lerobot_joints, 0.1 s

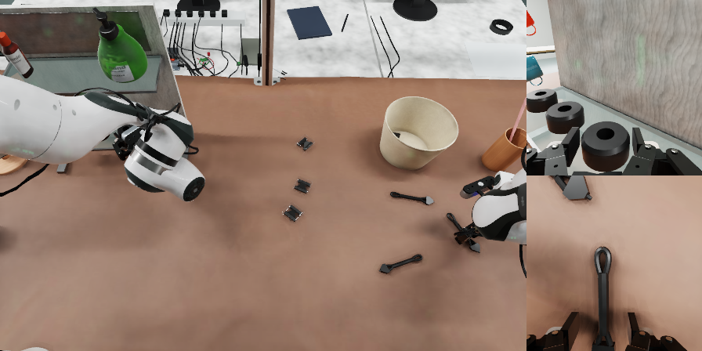R joints -1 9 -4 -160 7 169 -36, 368 -569 12, 0 0 -100, 42 -91 0, 55. L joints -16 37 -17 -117 102 99 -152, 633 412 128, 69 69 -21, 71 -70 0, 60. Camera 14 2 887, 53 0 -85, 2 -100 1
{"right_j1.pos": -1.1, "right_j2.pos": 9.4, "right_j3.pos": -3.9, "right_j4.pos": -160.2, "right_j5.pos": 6.7, "right_j6.pos": 169.2, "right_j7.pos": -35.5, "right_grip.pos": 61, "left_j1.pos": -16.3, "left_j2.pos": 37.1, "left_j3.pos": -17.3, "left_j4.pos": -117.2, "left_j5.pos": 101.8, "left_j6.pos": 98.6, "left_j7.pos": -151.7, "left_grip.pos": 67}

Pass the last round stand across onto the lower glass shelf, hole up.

{"right_j1.pos": -1.1, "right_j2.pos": 8.6, "right_j3.pos": -4.2, "right_j4.pos": -160.5, "right_j5.pos": 6.3, "right_j6.pos": 168.7, "right_j7.pos": -36.3, "right_grip.pos": 14, "left_j1.pos": -16.3, "left_j2.pos": 36.5, "left_j3.pos": -17.5, "left_j4.pos": -117.8, "left_j5.pos": 101.7, "left_j6.pos": 98.5, "left_j7.pos": -151.7, "left_grip.pos": 94}
